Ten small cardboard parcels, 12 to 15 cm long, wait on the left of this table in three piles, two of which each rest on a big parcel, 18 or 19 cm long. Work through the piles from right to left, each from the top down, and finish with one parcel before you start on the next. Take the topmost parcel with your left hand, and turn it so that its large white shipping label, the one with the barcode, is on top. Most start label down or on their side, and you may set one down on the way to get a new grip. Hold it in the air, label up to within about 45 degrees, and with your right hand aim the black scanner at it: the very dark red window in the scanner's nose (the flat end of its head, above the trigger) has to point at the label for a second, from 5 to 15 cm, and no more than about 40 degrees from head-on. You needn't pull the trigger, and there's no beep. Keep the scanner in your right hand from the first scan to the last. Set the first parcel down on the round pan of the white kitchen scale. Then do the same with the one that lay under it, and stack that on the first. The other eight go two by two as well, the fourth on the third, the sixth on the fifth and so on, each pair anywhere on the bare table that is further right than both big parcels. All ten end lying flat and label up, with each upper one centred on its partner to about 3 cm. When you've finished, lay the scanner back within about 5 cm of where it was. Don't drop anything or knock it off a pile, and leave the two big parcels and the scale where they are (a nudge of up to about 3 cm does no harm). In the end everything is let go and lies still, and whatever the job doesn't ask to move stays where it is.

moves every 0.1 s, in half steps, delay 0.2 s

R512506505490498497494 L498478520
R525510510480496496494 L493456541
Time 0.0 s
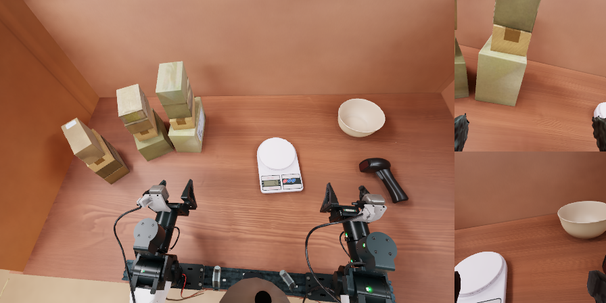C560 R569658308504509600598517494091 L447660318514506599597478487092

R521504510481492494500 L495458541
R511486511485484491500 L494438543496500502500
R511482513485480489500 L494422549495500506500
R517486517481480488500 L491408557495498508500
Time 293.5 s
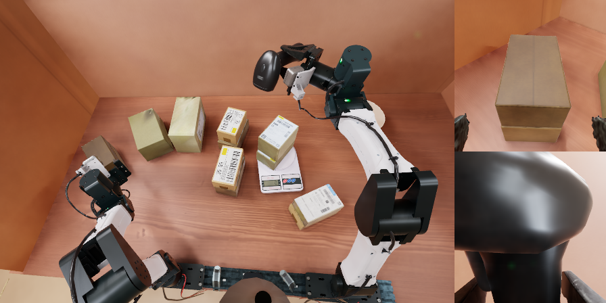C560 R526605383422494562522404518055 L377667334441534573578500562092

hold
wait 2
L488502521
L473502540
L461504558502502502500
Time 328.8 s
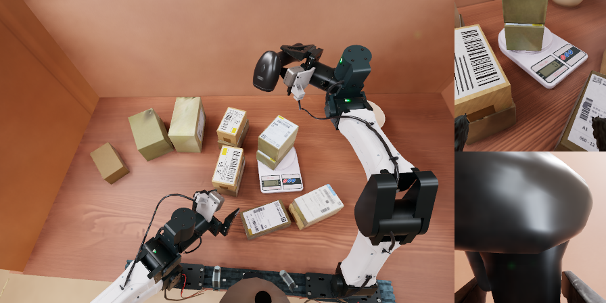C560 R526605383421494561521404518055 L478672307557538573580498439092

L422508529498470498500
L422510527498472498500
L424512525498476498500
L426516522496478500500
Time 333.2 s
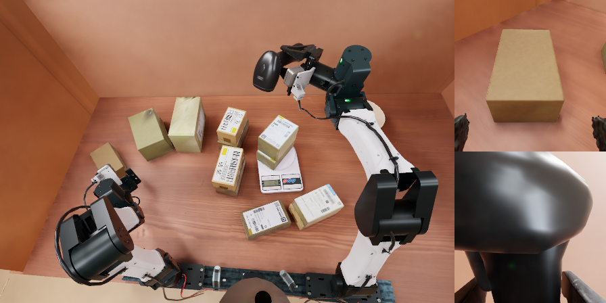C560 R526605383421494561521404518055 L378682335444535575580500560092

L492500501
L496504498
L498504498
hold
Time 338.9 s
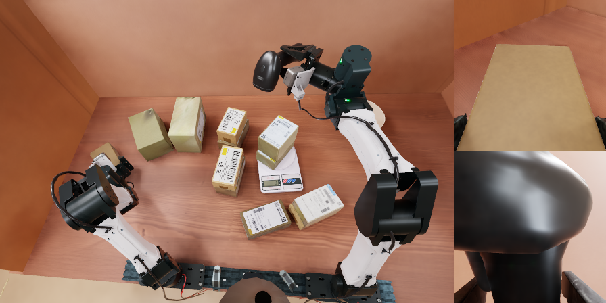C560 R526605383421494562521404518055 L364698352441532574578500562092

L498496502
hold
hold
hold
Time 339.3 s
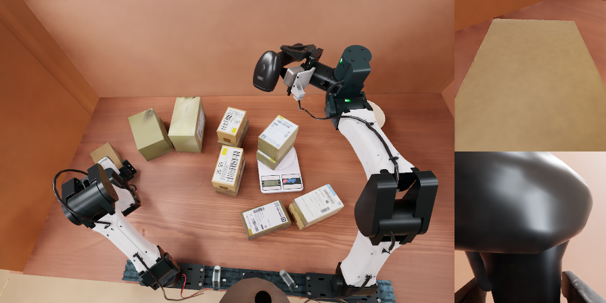C560 R526605383421494562521404518055 L364698352441532574578500562092

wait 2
L500498502502500500475
L500500502502500500475
L500500500500500500485
L500500500500500498485
L500500500500500498485
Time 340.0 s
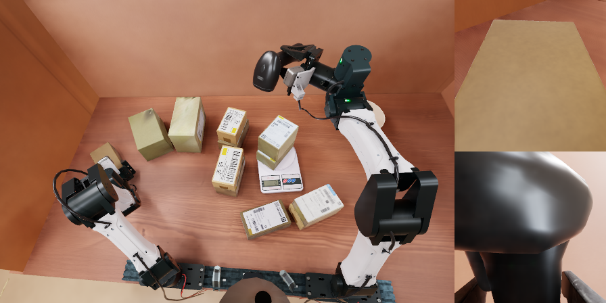C560 R526605383421494562521404518055 L364698352441532574578500562083

L500464502506500503490
L500428500511500507490
L504416498506494496490
L506406499503488486490
L518404498502482478490
L526408500502478474490
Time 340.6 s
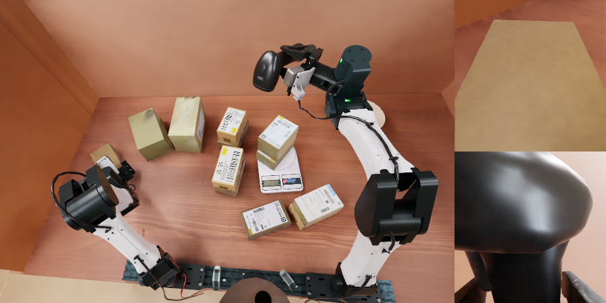C560 R526606383421494562521404518055 L366695349442543569576499564083

L540408501503476470490
L548410496503472470490
L553412489505470469490
L557414487505468469490
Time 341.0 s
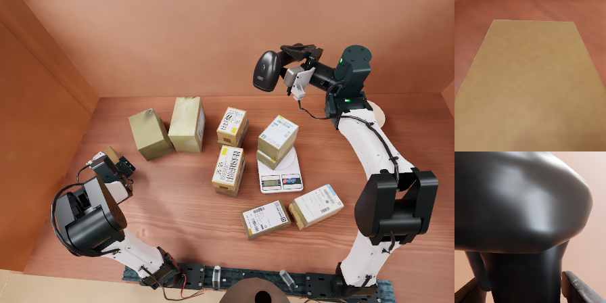C560 R526606383421494562521404518055 L373690345446561558570493571083

L532424497513474483490
L532422497513474483490
L543424486506472477490
L532422497511478485490
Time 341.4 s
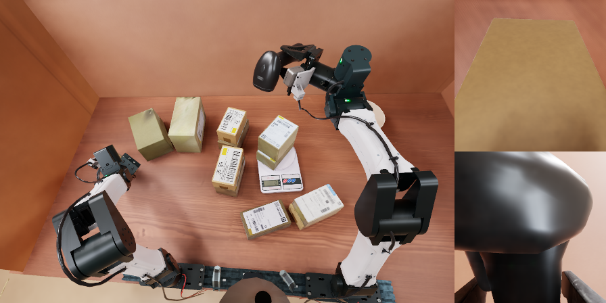C560 R526606383421494562521404518055 L383686340452575546559489580083

L534420499513476483490
L543422490508472477490
L534428499513478485490
L535422505517476485490
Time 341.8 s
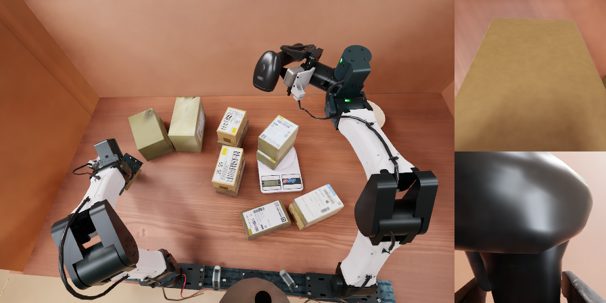C560 R526606383421494562521404518055 L392682333460586533548489587083

L545426492508474477490
L561428487505472467490
L564426495509470467490
L564432499509468465490
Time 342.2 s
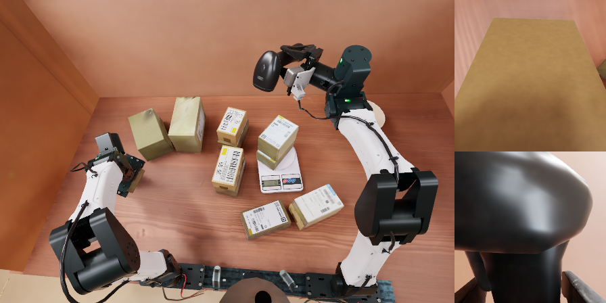C560 R526606383421494562521404518055 L401676327471593521534490594083

L566440498507468463490
L568450500505466463490
L570462502503468462490
L569476504500468458490
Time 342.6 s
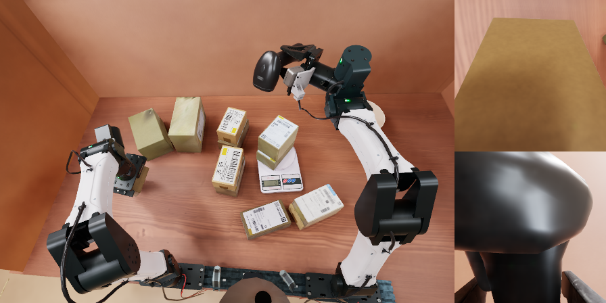C560 R526606383421494562521404518055 L411670324487598513517489598083

L567484506498468456490
L565490508496468456490
L561494509496468456490
L553500510494468454490
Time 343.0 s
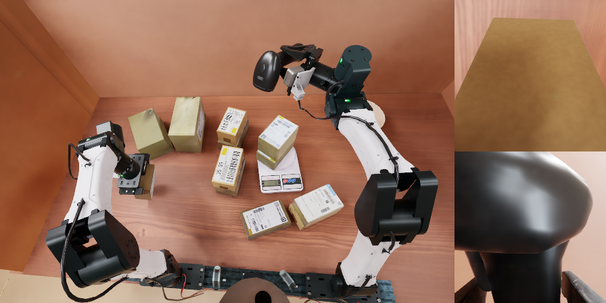C560 R526606383421494562521404518055 L419670323506600507499493600083

L547504510494468452490
L533512511499476464490
L521514510502482476490
L516518503501488484490
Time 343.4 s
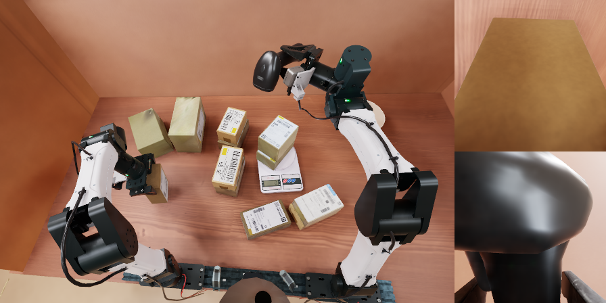C560 R526606383421494562521404518055 L425672323524597504487499599083

L514522497499492488490
L510520495497492490490
L510516497497494490490
L508516497497494492490
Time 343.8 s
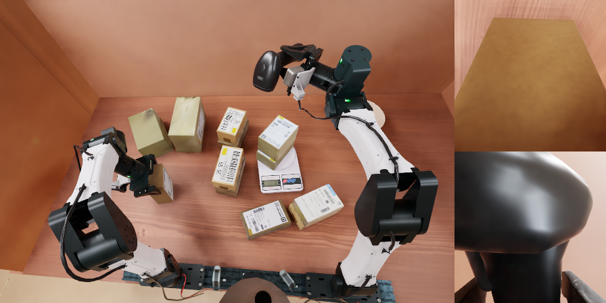C560 R526606383421494562521404518055 L426676324528596505484499599083

L508516497499494492490
L508514495499494492490
L508508495497494492490
L508502495497494494490
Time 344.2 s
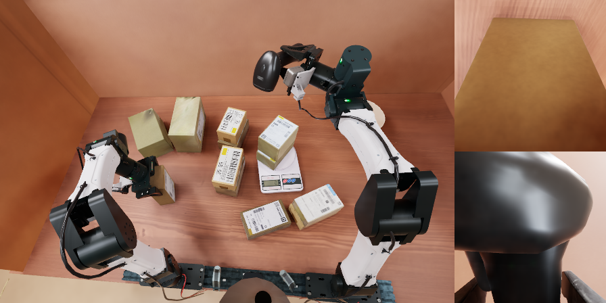C560 R526606383421494562521404518055 L426679324530595505483500599083

L508500497499494494490
L508500497499494494490
L508498497499496494490
L506498497500496496490
L506498497
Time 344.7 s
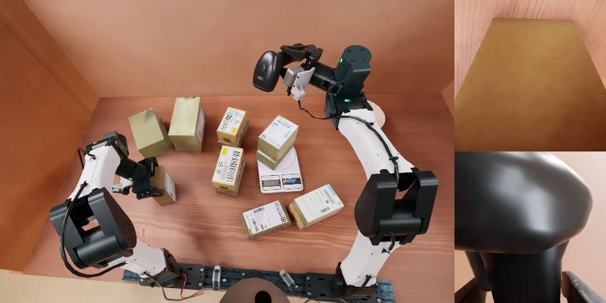C560 R526606383421494562521404518055 L427679324531595505482500598083

L504498498
L504498498
hold
hold
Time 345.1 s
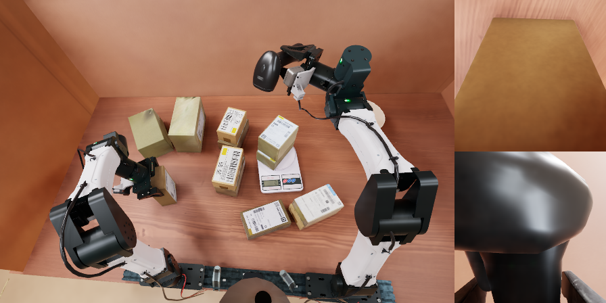C560 R526606383421494562521404518055 L427679324532595505480501598083

hold
L502500498500500500514
L500500498500500500511
L500498498500500500508
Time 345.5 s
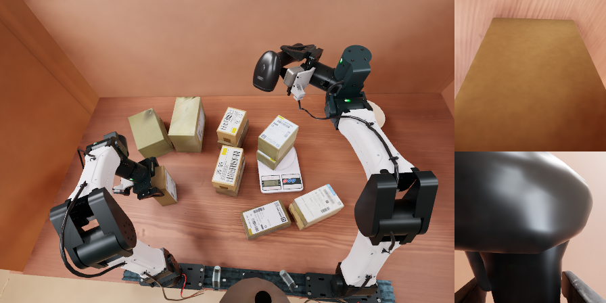C560 R526606383421494562521404518055 L427679323533594505480501598088

L498496502
L496496504
L496496504
L495468506
L495440510
L491424517501502516500
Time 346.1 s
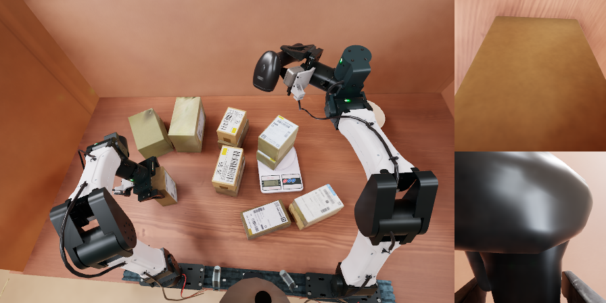C560 R526606383421494562521404518055 L428679323533594504480503598092

L491424517503502530500
L493430509498500542500
L492434505494500549500
L486436503494498553500
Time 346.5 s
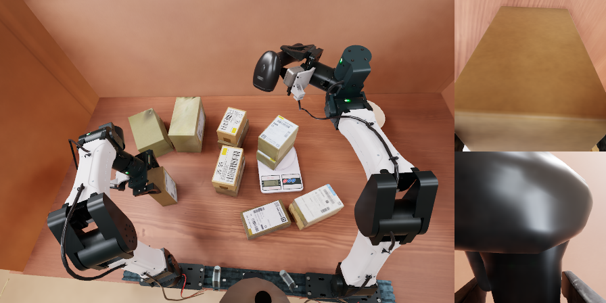C560 R526606383421494562521404518055 L428667324526597503481502598092

L482438504493496555500
L480456504499540540500
L479474508504584528500
L480490504503622516500
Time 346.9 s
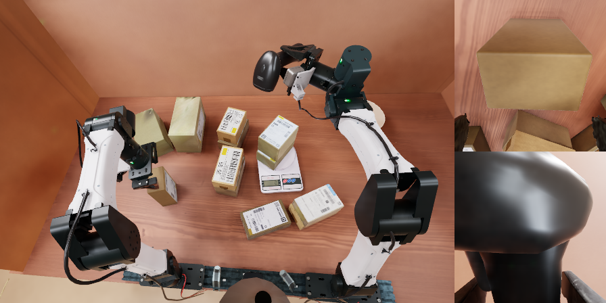C560 R526606383421494562521404518055 L429658324503600499490501599092

L486492503501646510500
L492492505501658508500
L492492505501662506500
L494492504501664506500
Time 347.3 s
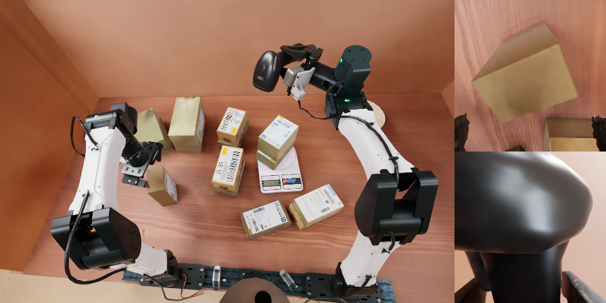C560 R526606383421494562521404518055 L427658323501600500543500590092

L494492504501666506500
L495492506501668506500
L495492506500668504500
L497492506500668504500
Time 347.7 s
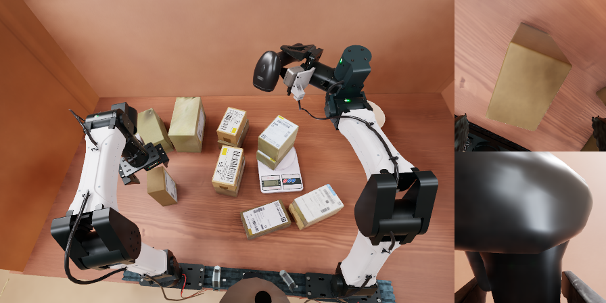C560 R526606383421494562521404518055 L427658323502600500594498534092

L497492506500668504500
L497492506500668504500
L497492506500668504500
L499492508500668504500
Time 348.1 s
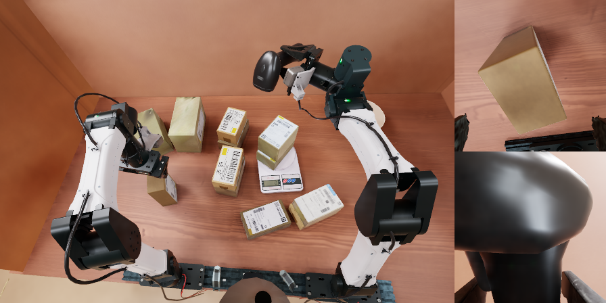C560 R526606383421494562521404518055 L426658322503600499591497458092

L499492508500668502500
L497492506495622512500
L495494506494578525500
L493496507491542537500
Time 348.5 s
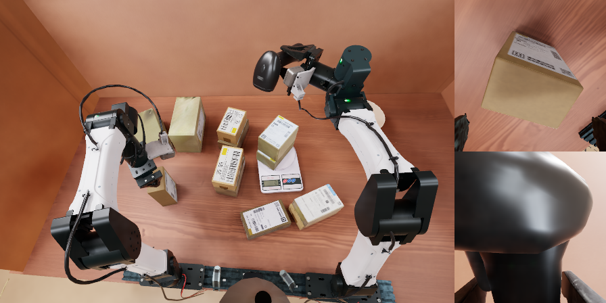C560 R526606383421494562521404518055 L425658323501600497538497408092

L486500505490522547500
L482508506488512553500
L478516502487504555500
L478524500486498547500
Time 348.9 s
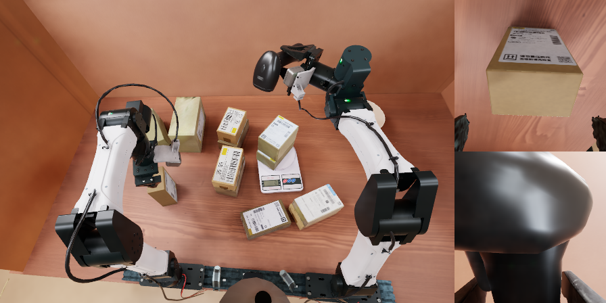C560 R526606383421494562521404518055 L426657323482598496520500402092

L480528500487496537500
L482526500490498529500
L486526501492500527500
L490526501492500525500
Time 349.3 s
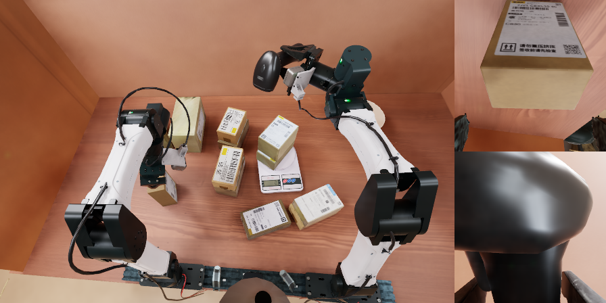C560 R526606383421494562521404518055 L425660323465593491521499402092

L492522505494500521500
L492518505493500515500
L495512506495502510500
L497512506495502508500
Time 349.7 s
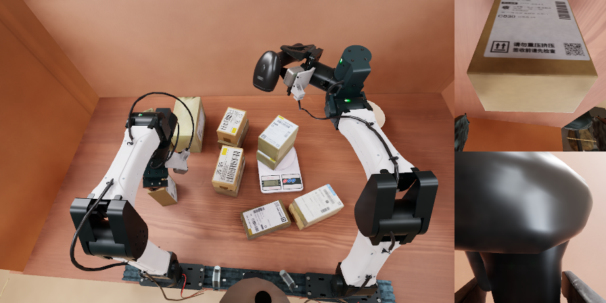C560 R526606383421494562521404518055 L424661322458590489522499402092

L498512504495502506500
L498512504495502506500
L498510504496502504500
L498506502
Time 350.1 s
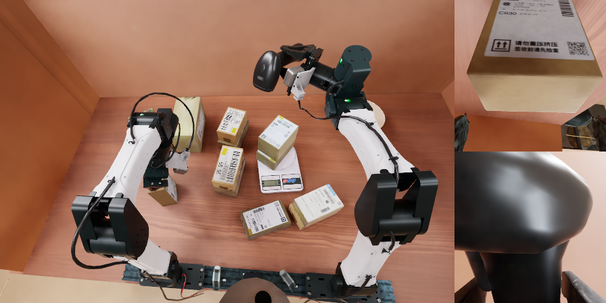C560 R526606383421494562521404518055 L424662323456589488522498402092

hold
hold
hold
L500502498502502500500
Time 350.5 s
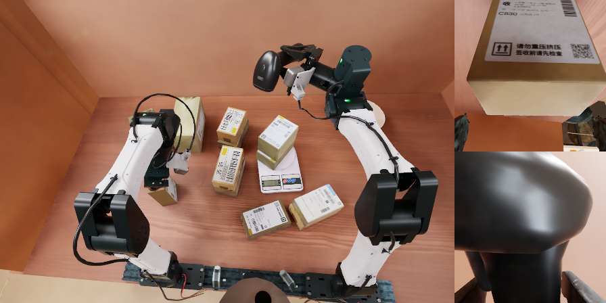C560 R526606383421494562521404518055 L423663323455588488521498402092

L500504496504502502500
L500500496
L498492498
L498488500
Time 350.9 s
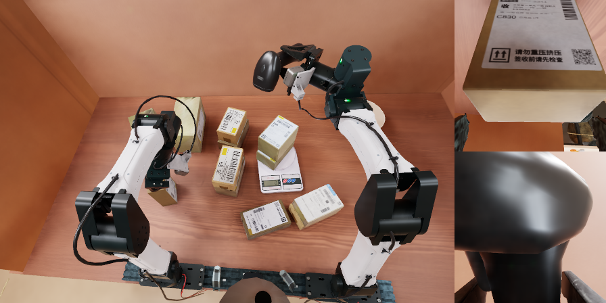C560 R526606383421494562521404518055 L423665322454588488521497402092

L498488500
L500488500
L500490498
L500490498
L500494500
